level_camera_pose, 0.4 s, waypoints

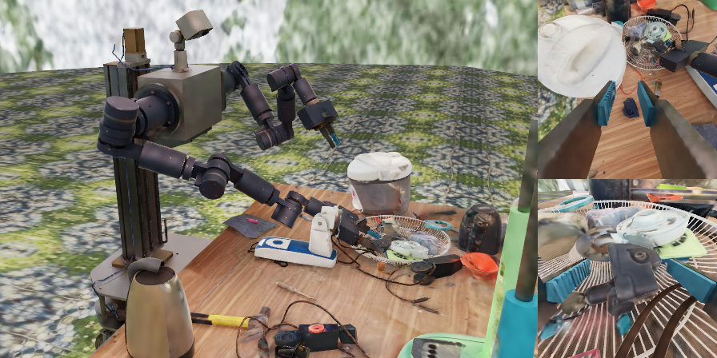R 354 823 1649, 87 47 -11, -12 -1 -99, 92. L 238 580 1961, 49 78 -39, -63 0 -78, 26. Camera 846, 0 34 94, 100 0 0
R589706662587547489488499401092 L560645740549578461437500422026

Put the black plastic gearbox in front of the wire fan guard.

R589705663588547490488501401092 L560645740549578461437500422024
